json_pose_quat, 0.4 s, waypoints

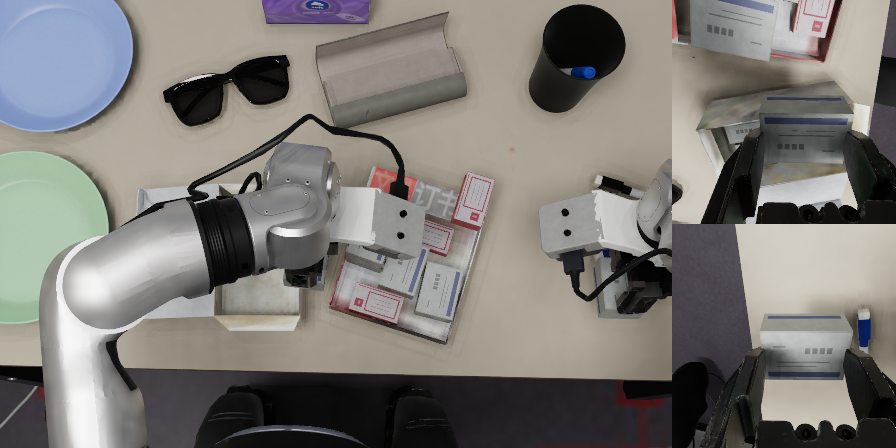R 244 -281 95, -22 0 -97, 97 0 -22, 48. L 263 23 99, -13 2 -99, -99 11 13, 48. Camera 94 -10 905, 24 1 -97, 3 -100 0
{"right": {"position": [0.244, -0.281, 0.095], "rotation": [0.079, -0.703, -0.702, 0.080], "gripper": 0.048}, "left": {"position": [0.263, 0.023, 0.099], "rotation": [0.040, 0.667, -0.742, -0.049], "gripper": 0.048}}

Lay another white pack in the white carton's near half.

{"right": {"position": [0.244, -0.280, 0.095], "rotation": [0.078, -0.704, -0.702, 0.080], "gripper": 0.037}, "left": {"position": [0.254, 0.071, 0.096], "rotation": [0.070, 0.700, -0.706, -0.076], "gripper": 0.037}}
